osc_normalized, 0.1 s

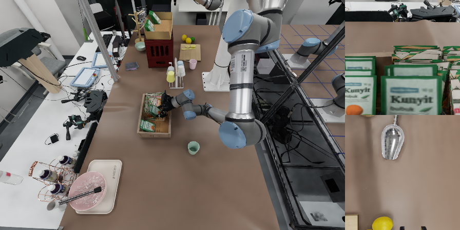R 414 -850 375, 4 -8 -100, -7 -99 8, 24. L 526 440 88, 75 0 -66, 0 -100 0, 75. Camera 382 1113 1013, 2 -57 -82, -100 -3 -1

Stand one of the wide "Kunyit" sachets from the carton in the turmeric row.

[-0.003, 0.000, 0.034, 0.000, 0.000, 0.000, 0.44, -0.003, 0.002, 0.036, 0.000, 0.000, 0.000, -0.09]
